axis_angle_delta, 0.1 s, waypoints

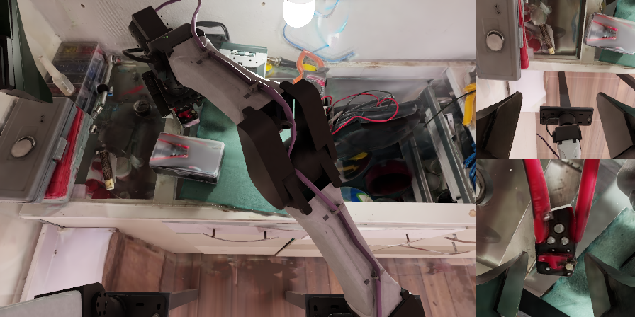R 447 134 39, 40 23 -89, 49 -87 -1, 65. L 265 276 318, 46 0 -89, 3 -100 1, 87. Camera 59 -13 567, 43 2 -90, 1 -100 -2

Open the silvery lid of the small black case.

right position: -0.9 -0.8 -2.1; rotation: -0.58 0.80 0.13 3.7; gripper: 6.6
left position: 0.0 0.0 0.0
